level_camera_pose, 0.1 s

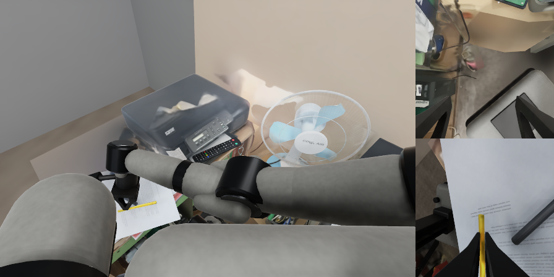R -236 594 271, -18 92 -35, -16 33 93, 5. L 56 762 286, 31 87 39, 76 1 -65, 65. Base. Camera 769, 1 73 68, 100 -2 0
R441649318482592465484533593005 L514690321531587539576501435065 B500500500

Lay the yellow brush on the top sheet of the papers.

R441649318481592465484532593000 L514690321531587539576501435066
